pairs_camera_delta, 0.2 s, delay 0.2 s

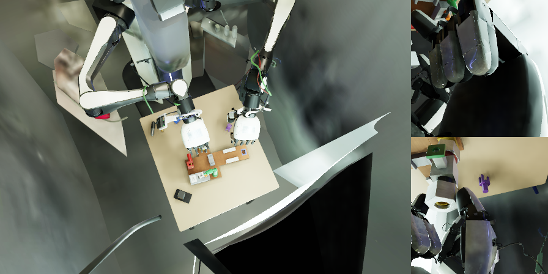R -13 4 1363, 64 8 76, -19 -95 26, 36, tips 43 104 67, 46 42 73, 22 75 5, 35 74 -9, 46 75 -28. L 100 -36 1391, -78 8 62, 8 100 -2, 34, tips 38 -104 73, 39 -44 75, 22 -73 14, 36 -74 -2, 51 -73 -16. Camera 1452, 0 -28 -96

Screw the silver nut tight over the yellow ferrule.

R: position x=+1 y=+0 z=+0 rotation rx=-0.1 ry=-0.1 rz=+0.0 grip=-12 thumb thumb_x=+0 thumb_y=+0 thumb_z=+0 | L: position x=+0 y=+0 z=+0 rotation rx=+0.0 ry=-0.1 rz=+0.0 grip=+6 thumb thumb_x=+0 thumb_y=+0 thumb_z=+0 index index_x=+0 index_y=-1 index_z=+0
